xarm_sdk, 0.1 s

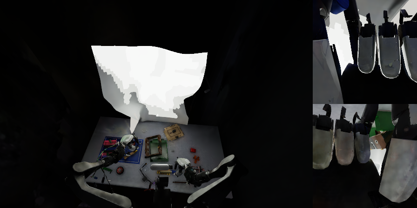R 250 -141 38, -4 82 -58, -95 14 26, 27, tips 44 98 69, 47 46 75, 26 76 6, 41 75 -7, 54 72 -21. L 431 151 127, 2 -95 -33, 100 2 0, 22, tips 46 -94 67, 45 -46 69, 25 -71 7, 30 -78 -18, 50 -69 -22. Camera -42 23 1209, 64 -3 -77, -3 -100 1
right.set_servo_cartesian([249.9, -141.0, 38.5, 155.5, 50.6, -117.9])
right.set_gripper_position(238)
right.move_thumb(43.8, 98.4, 68.8)
right.move_index(46.5, 45.7, 75.1)
right.move_middle(26.0, 75.7, 6.5)
right.move_ring(40.7, 74.6, -7.5)
right.move_little(54.3, 72.2, -21.3)
left.set_servo_cartesian([431.3, 150.7, 126.5, -179.7, 71.0, 91.3])
left.set_gripper_position(196)
left.move_thumb(45.5, -93.8, 66.7)
left.move_index(44.6, -45.8, 69.2)
left.move_middle(25.4, -71.1, 6.6)
left.move_ring(30.0, -77.8, -17.6)
left.move_little(50.4, -68.9, -21.7)

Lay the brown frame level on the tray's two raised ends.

right.set_servo_cartesian([262.1, -148.5, 80.9, 162.9, 49.3, -106.6])
right.set_gripper_position(294)
right.move_thumb(43.9, 97.7, 68.7)
right.move_index(46.5, 46.1, 74.9)
left.set_gripper_position(0)
left.move_thumb(45.6, -93.9, 66.6)
left.move_index(44.6, -45.7, 69.2)
